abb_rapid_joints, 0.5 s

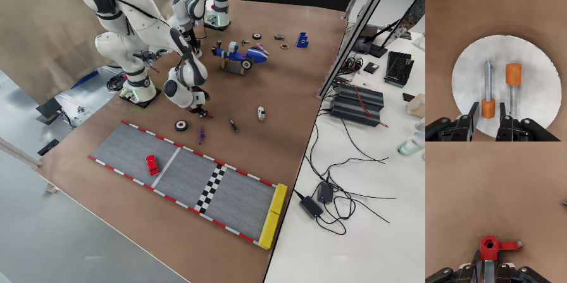R joints -41 19 36 -149 63 159 -142, 415 -491 21, 14 48 -86, 96 -27 0, 24. L joints -51 31 -39 -128 52 134 -41, 37 35 24, 25 10 -96, -97 -1 -26, 30. Camera 846 -1128 869, -28 48 -83, 87 49 -2
T_ROB_R: MoveAbsJ [-40.9,18.7,35.6,-149.4,62.9,158.6,-141.9], vmax, fine, tool0;
T_ROB_R: g_MoveTo 24.3;
T_ROB_L: MoveAbsJ [-51.2,31.3,-39.3,-128.3,52.2,133.8,-41.0], vmax, fine, tool0;
T_ROB_L: g_MoveTo 30.3;

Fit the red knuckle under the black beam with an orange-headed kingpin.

T_ROB_R: MoveAbsJ [-41.0,18.4,35.4,-149.6,62.7,158.4,-141.8], vmax, fine, tool0;
T_ROB_R: g_MoveTo 0.0;
T_ROB_L: MoveAbsJ [-50.9,30.8,-39.5,-128.6,52.1,133.9,-40.6], vmax, fine, tool0;
T_ROB_L: g_MoveTo 0.0;
